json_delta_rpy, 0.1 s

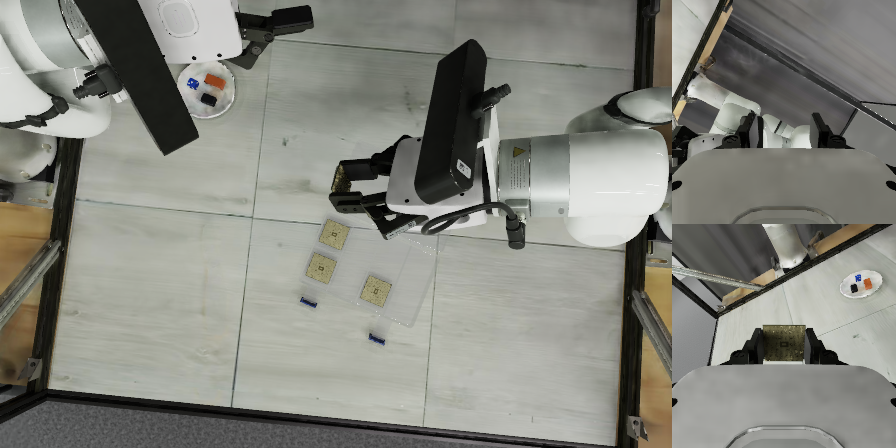R -42 8 206, -6 90 -44, 89 -15 -44, 40. L 119 72 326, 25 -97 0, 49 13 86, 52. Camera -123 13 708, 7 1 -100, 10 -100 0

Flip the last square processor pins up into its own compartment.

{"right": {"position": {"x": -9.8, "y": 0.3, "z": -23.3}, "rotation": {"roll": -6.8, "pitch": -1.0, "yaw": 1.4}, "grip": 0.34}, "left": {"position": {"x": 28.7, "y": 8.2, "z": 4.0}, "rotation": {"roll": -0.3, "pitch": 0.1, "yaw": 3.5}}}
